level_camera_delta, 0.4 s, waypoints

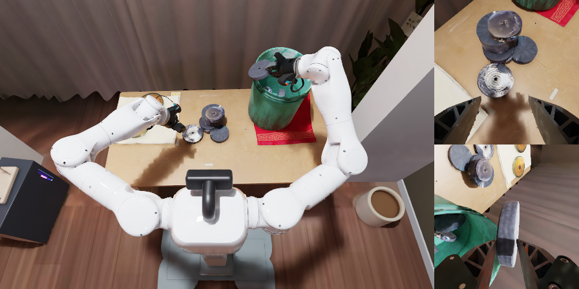R 196 792 765, -56 63 53, -61 -75 25, 23. L -189 1037 662, 36 88 30, 64 0 -77, 58. Camera 1238, -2 88 47, 100 2 0

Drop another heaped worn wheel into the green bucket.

R530484519500507499477 L500500500500500500501
